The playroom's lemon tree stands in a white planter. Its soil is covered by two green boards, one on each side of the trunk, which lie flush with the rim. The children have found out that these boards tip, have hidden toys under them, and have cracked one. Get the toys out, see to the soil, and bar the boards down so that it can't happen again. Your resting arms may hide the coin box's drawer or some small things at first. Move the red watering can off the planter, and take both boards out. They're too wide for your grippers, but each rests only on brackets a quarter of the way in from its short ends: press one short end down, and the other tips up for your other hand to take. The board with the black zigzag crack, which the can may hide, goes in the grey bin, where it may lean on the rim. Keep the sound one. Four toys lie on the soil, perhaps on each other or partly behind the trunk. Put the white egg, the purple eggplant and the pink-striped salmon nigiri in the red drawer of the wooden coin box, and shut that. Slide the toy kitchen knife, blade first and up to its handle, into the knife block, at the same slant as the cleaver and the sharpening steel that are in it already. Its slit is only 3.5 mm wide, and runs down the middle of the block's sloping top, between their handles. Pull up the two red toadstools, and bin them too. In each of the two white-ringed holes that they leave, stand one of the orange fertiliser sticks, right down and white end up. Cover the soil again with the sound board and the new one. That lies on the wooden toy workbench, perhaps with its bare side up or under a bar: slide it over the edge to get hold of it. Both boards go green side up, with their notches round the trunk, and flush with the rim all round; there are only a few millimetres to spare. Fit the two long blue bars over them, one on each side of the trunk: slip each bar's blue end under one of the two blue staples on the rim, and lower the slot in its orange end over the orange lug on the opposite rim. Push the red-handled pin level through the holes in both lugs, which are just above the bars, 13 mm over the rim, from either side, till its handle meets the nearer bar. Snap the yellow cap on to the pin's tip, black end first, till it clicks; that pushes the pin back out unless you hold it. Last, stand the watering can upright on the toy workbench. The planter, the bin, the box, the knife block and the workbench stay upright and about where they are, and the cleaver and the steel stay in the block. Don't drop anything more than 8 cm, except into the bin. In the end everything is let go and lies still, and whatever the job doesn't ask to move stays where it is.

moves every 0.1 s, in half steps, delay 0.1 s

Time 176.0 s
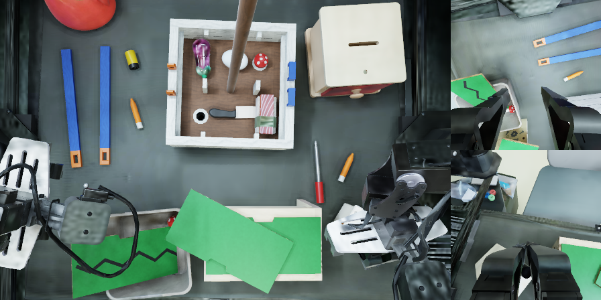C588 R559629207511569428599499514000 L437625237501600499516501599041

R498498496
R500498494503498500500
R500498494
R500498494
R498498496
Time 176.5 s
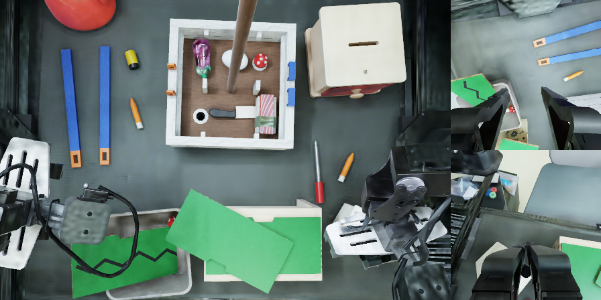C588 R559629207512570430599498516000 L437625237501600499516501599041

R498498496
R498496496
R498498496
hold
hold
R500498497
R500498497
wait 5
R498502499
R498506499
R500510500
R501512498
R503514500
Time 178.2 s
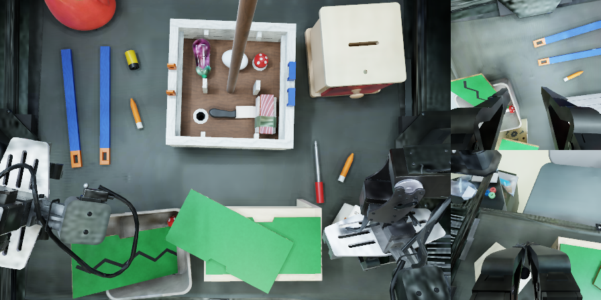C588 R558629206512570430599498515000 L437625237501600499516501599041

R506516500
R507518501
R510520501
R508520499
R508520499
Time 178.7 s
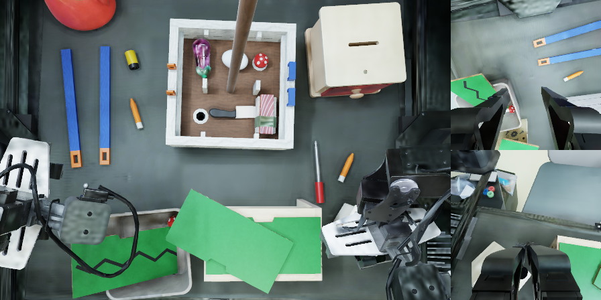C588 R557631206511570430599499515000 L437625237501600499516501599041

R508518499
R510520501
R510520501
R507518501
R510516501
